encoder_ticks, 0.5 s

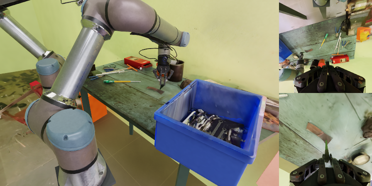R joints 110 -48 67 -86 -104 147, 582 -14 83, -27 -35 -89, 83 -55 -4, 20. L joints 71 -126 111 -102 -83 -15, 376 348 424, 48 -3 -88, 3 100 -1, 0. Camera -23 -685 503, 48 74 -48, 84 -54 1
3303,1501,2811,1066,869,3717,20,2855,618,3313,883,1108,1873,0

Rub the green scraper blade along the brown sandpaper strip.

3310,1513,2792,1076,862,3761,0,2855,618,3313,883,1108,1873,0
